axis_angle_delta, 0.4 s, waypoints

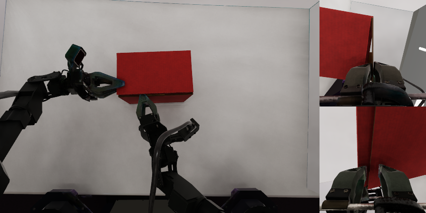R 354 27 232, 90 27 -34, -32 -11 -94, 19. L 395 89 248, 3 -100 1, 16 2 99, 3. Camera 298 -4 854, 7 -1 -100, -1 -100 1

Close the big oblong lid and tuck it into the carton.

right position: -1.6 -1.1 0.5; rotation: -0.75 0.56 -0.34 1.7; gripper: 2.0
left position: -0.7 -0.1 -1.3; rotation: 0.64 0.32 -0.70 1.6; gripper: 0.0
